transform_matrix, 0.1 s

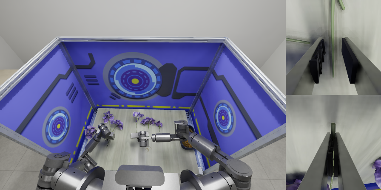R 451 77 47, 28 23 -93, -20 96 17, 1. L 416 375 33, 0 0 -100, -18 -98 0, 21. Camera -90 -21 1312, 67 3 -75, 3 -100 -2
right matrix: -0.939 -0.198 0.281 0.451 -0.135 0.965 0.227 0.077 -0.316 0.175 -0.932 0.047; gripper: 0.001
left matrix: 0.984 -0.176 -0.004 0.416 -0.176 -0.984 0.003 0.375 -0.004 -0.002 -1.000 0.033; gripper: 0.021

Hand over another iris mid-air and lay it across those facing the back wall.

right matrix: -0.939 -0.199 0.280 0.451 -0.136 0.964 0.227 0.077 -0.315 0.175 -0.933 0.047; gripper: 0.000
left matrix: 0.983 -0.184 0.001 0.416 -0.184 -0.983 0.013 0.376 -0.001 -0.013 -1.000 0.021; gripper: 0.019
